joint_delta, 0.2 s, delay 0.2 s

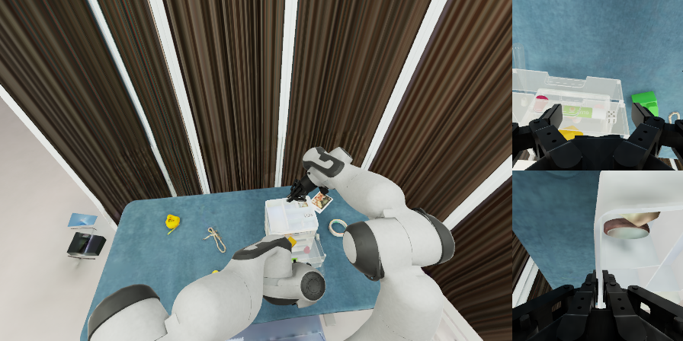R joints 9 17 -6 -110 46 115 17, 592 -79 241, -7 62 -78, -99 -12 -1, 5. L joints -37 -18 -16 -161 43 151 31, 284 -47 180, 46 7 -88, -23 97 -5, 81. Camera -70 67 1103, 70 1 -71, -1 -100 -2

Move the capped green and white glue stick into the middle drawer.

R502501500493495504495495 L464450563533332427562442
